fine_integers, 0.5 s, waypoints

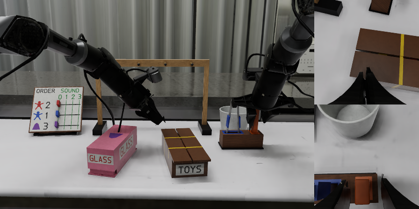R 508 -305 84, 58 3 -82, 6 -100 0, 35. L 480 -36 87, 20 -65 -73, -95 -30 0, 0. Camera -271 -71 323, 97 5 -25, 5 -100 0
50775,-30466,8409,-29791,-865,-9463,3482,47953,-3553,8728,20793,-15241,8164,0

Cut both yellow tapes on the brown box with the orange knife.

51188,-30464,8396,-29817,-1020,-9553,3438,47955,-3554,8724,20787,-15263,8192,0
